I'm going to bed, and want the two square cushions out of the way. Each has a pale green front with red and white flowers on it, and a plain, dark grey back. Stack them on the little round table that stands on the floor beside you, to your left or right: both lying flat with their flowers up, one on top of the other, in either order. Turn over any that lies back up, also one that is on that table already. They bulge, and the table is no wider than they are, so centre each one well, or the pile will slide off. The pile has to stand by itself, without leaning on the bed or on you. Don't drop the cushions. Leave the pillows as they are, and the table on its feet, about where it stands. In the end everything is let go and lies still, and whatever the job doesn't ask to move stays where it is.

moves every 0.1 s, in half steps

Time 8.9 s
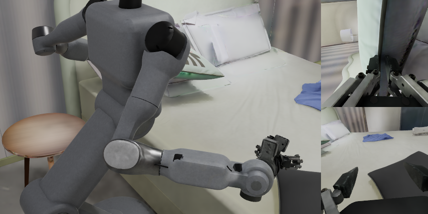C527 R607675529553529580583500445088e478651482 L483676771582522553476597497012e381627658

L513390500481498498490
L514390498486500499490
L515394497490502500490
L510428497493502502490e489468504
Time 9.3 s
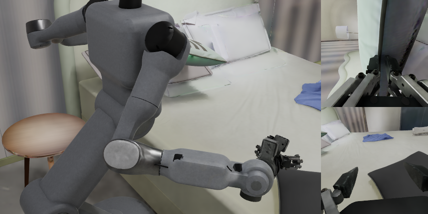C527 R607675529553529580583500445088e478651482 L484656771581528551476596486012e377620657

L507450498497502500490e492476504
L502480497
L501494498
L501498498
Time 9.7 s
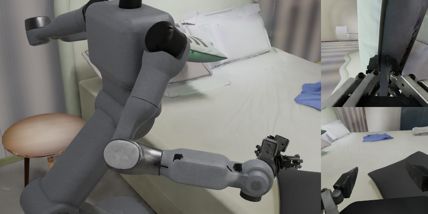C527 R607675529553529580583500445088e478651482 L485652771581529550475596485012e376618657

hold
L502500491500498500490
L504504485500494500490
L509514462498486499490
L515526438500482500490
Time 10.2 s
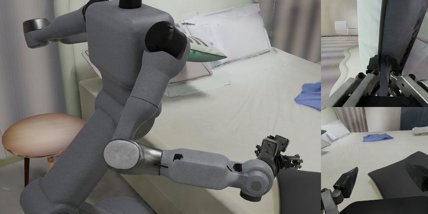C527 R607675529553529580583500445088e478651482 L485654768577529557476596483012e375620653

L519524436500488500490
L518518433500488497490
L510518432501484498490
L510526422500484497490
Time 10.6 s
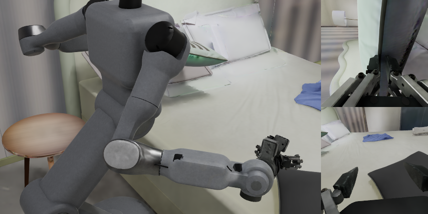C527 R607675529553529580583500445088e478651482 L486659756569529567479596480012e373623642

L511520420500488497490
L505516421501488498490
L501518423501488498490
L497516422501490498490
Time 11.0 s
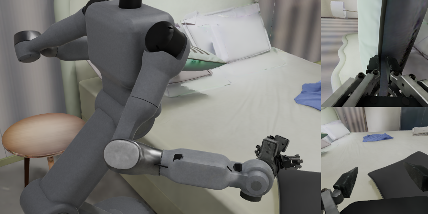C527 R607675529553529580583500445088e478651482 L486663742562528573482596479013e372625630

L494516422501492498490
L490514424500492500490
L486514426500492500490
L483512427501494498490
